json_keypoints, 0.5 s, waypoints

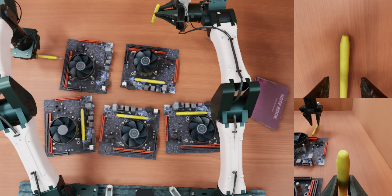R 589 -27 153, 11 97 -21, 99 -11 2, 10. L 482 410 38, 2 1 -100, 100 -7 2, 33. Camera 148 1 863, 21 0 -98, 4 -100 1
{"right": {"points": [575.4, -143.0, 178.2, 574.2, -24.8, 152.5, 604.0, -28.2, 153.2]}, "left": {"points": [478.8, 409.3, 158.4, 507.9, 408.5, 39.0, 455.2, 412.2, 37.8]}}

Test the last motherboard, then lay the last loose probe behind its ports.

{"right": {"points": [575.4, -142.9, 178.1, 579.1, -25.3, 152.7, 599.0, -27.5, 153.1]}, "left": {"points": [480.7, 409.0, 136.5, 506.9, 406.8, 16.3, 453.1, 411.1, 16.6]}}
